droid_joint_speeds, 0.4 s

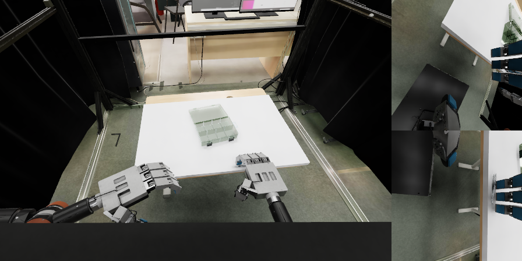R joints 113 -78 -6 89 -60 -84 -78, 402 -192 18, -6 4 -100, -88 47 7, 120, tips -101 -40 148, -150 -182 138, -122 -200 135, -92 -217 133. L joints -121 -51 4 107 -85 27 -133, 296 153 97, -4 -7 -100, 88 -48 0, 115, tips -103 43 145, -140 179 140, -110 195 139, -80 208 137. Torso joints 453. Base. Head 0 50. Camera 129 -1 701, 64 1 -77, 0 -100 -1

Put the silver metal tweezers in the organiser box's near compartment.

[0.11, 0.17, 0.00, 0.11, -0.06, 0.19, 0.03, 0.13, 0.000, 0.000, 0.000, 0.000, 0.000, 0.000, 0.000, 0.000, 0.000, 0.000, 0.000, 0.000, 0.00, 0.00, 0.00, 0.00, 0.00, 0.00, 0.00, 0.20, 0.000, 0.000, 0.000, 0.000, 0.000, 0.000, 0.000, 0.000, 0.000, 0.000, 0.000, 0.000, 0.000, 0.000, 0.000, 0.000, 0.00, 0.00]
